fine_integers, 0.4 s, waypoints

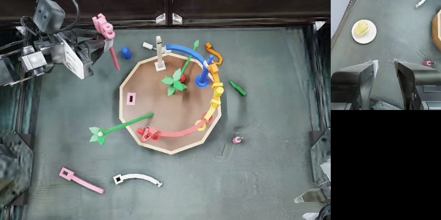R -75 -245 216, -19 47 -86, 93 37 0, 24. L 287 146 181, 52 -74 -42, 72 65 -25, 15. Camera 2 5 718, 22 1 -98, -1 -100 -1
-7534,-24506,21629,-14932,-22101,-4093,2377,28717,14588,18101,6979,19785,-7681,1538

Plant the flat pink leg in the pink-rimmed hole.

-7545,-24513,21623,-14923,-22109,-4093,2443,24344,11440,19522,11335,16200,-9292,0
